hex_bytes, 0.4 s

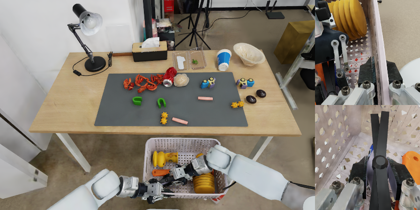R -22 947 285, -80 58 -15, -28 -15 95, 24. L 19 881 217, 82 57 2, -4 10 -99, 3. Camera 863, -4 78 62, 100 5 0

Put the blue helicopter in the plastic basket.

7EA7F082A8138037F99B78067FD7FE803808803FFF
